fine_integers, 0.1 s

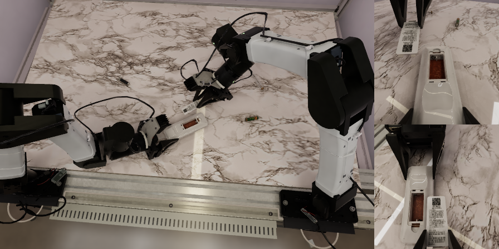R 264 -60 68, -38 61 -69, 86 50 -3, 23. L 180 16 12, 48 -80 -37, -86 -51 0, 51. Camera -104 -57 716, 41 4 -91, 8 -100 0
26382,-5976,6811,-12039,-20646,-4755,2253,17987,1611,1191,19301,-10976,13122,5102

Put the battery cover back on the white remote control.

24813,-6777,6795,-12250,-20922,-4186,1556,17610,1322,1295,19154,-11108,12938,1023
